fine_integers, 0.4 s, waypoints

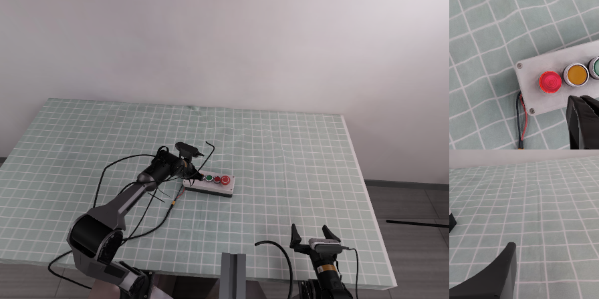R 175 -270 135, 95 9 -31, 6 -99 -10, 100. L 356 148 142, 37 -15 -91, -39 -92 -1, 0. Camera -84 8 935, 57 2 -82, 6 -100 2
17524,-27011,13505,-24548,111,-17685,9980,35613,14825,14230,29418,-5943,6229,0

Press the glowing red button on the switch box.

17525,-27011,13516,-24546,110,-17689,9980,37787,14987,11493,29379,-5957,6236,0
